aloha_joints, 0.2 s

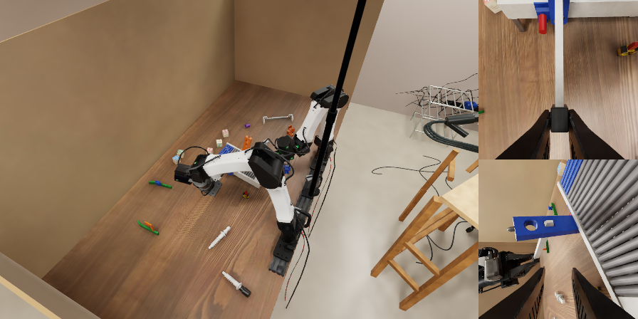R joints 56 93 23 50 23 88, 273 34 120, 81 49 -31, -18 -31 -94, 29. L joints 9 108 82 -61 31 106, 367 224 120, 13 -50 -85, -98 7 -19, 16. Camera -65 832 1046, 31 -62 -72, -90 -44 0
[0.163, 1.887, 1.430, -1.071, 0.533, 1.843, 0.18, 0.978, 1.615, 0.394, 0.872, 0.407, 1.539, 0.31]

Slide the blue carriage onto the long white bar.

[0.140, 1.882, 1.416, -1.055, 0.529, 1.816, 0.00, 0.978, 1.615, 0.394, 0.872, 0.407, 1.539, 0.32]
